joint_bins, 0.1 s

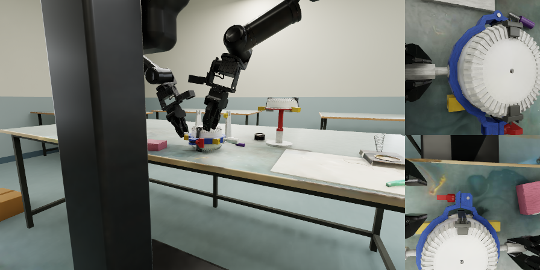R joints 92 -133 -45 -139 -68 44 -16, 189 -124 109, 0 27 -96, 100 -2 0, 39. L joints 105 140 55 -111 52 30 -6, 294 63 50, -1 -43 -90, -100 3 0, 21. Camera -479 -451 212, 87 47 -18, 47 -88 0

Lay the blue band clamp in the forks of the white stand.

123 136 134 132 142 119 142 96 128 128 128 128 128 128 128 0
